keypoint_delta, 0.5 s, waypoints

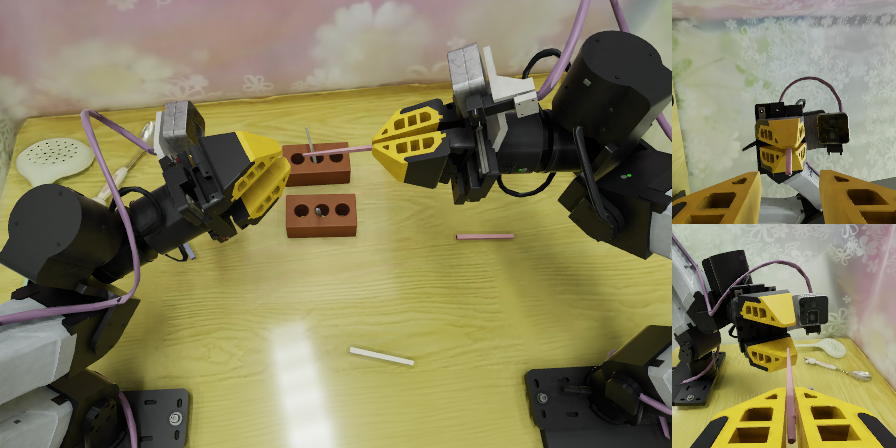R 51 359 251, -100 3 -3, -3 -3 100, 4. L -52 378 247, 87 -19 45, -18 -98 -8, 30. Camera 634, 2 90 43, 100 -2 0

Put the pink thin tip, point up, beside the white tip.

R500500500500501504500501495 L542489513514501476515510471
